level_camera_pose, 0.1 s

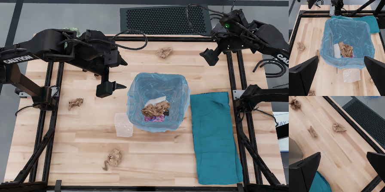R 261 770 472, -44 82 36, 63 0 78, 79. L -65 659 298, 68 74 0, 0 0 -100, 77. Camera 1019, 1 95 32, 100 -1 0
R565693368456582536563500578079 L484665324568574500500500400077

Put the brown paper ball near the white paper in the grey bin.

L484667326566575501501500400077
